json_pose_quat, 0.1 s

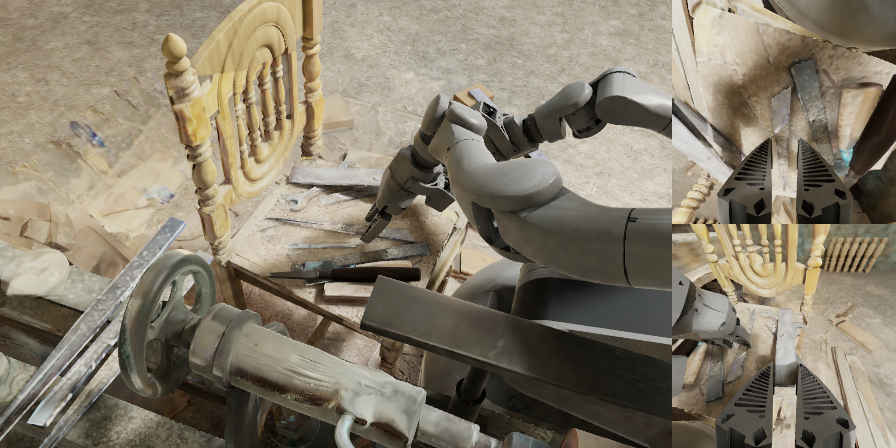R 438 -274 77, 72 5 -69, 7 -100 0, 40. L 522 -136 22, 38 4 -92, -14 99 -1, 46. Camera 316 634 981, 22 -60 -77, -94 -34 0
{"right": {"position": [0.438, -0.274, 0.077], "rotation": [0.013, -0.920, -0.033, -0.391], "gripper": 0.040}, "left": {"position": [0.522, -0.136, 0.022], "rotation": [0.194, -0.069, 0.978, 0.008], "gripper": 0.046}}

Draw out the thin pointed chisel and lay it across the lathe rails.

{"right": {"position": [0.437, -0.274, 0.076], "rotation": [0.012, -0.920, -0.033, -0.390], "gripper": 0.000}, "left": {"position": [0.526, -0.140, 0.025], "rotation": [0.189, -0.078, 0.979, 0.003], "gripper": 0.047}}
